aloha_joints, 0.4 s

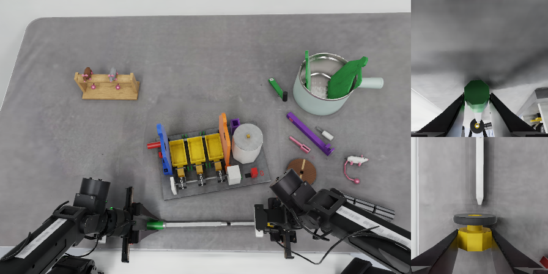R joints 41 71 33 -38 -14 -48, 143 -133 27, 0 29 -96, 100 2 0, 29. L joints -9 65 15 -25 42 -104, 138 160 19, 7 -67 -74, 100 3 7, 20. Camera -1 2 866, 41 4 -91, 2 -100 -3
[-0.151, 1.127, 0.254, -0.429, 0.733, -1.812, 0.23, 0.708, 1.231, 0.576, -0.667, -0.247, -0.838, 0.32]

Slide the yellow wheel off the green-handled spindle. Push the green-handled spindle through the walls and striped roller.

[-0.151, 1.127, 0.254, -0.429, 0.731, -1.812, 0.00, 0.709, 1.225, 0.577, -0.666, -0.238, -0.843, 0.00]
